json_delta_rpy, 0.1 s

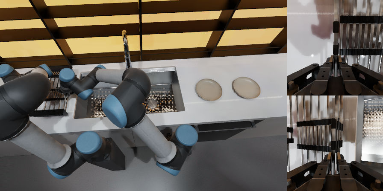R 362 472 107, 13 42 -90, 0 -91 -42, 9. L 363 673 100, 1 0 -100, 1 -100 0, 8. Camera -197 -16 1027, 48 -3 -87, -7 -100 0

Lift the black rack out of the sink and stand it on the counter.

{"right": {"position": {"x": 0.8, "y": 7.0, "z": -0.5}, "grip": 0.00}, "left": {"position": {"x": 0.7, "y": 6.6, "z": 0.0}, "grip": 0.00}}
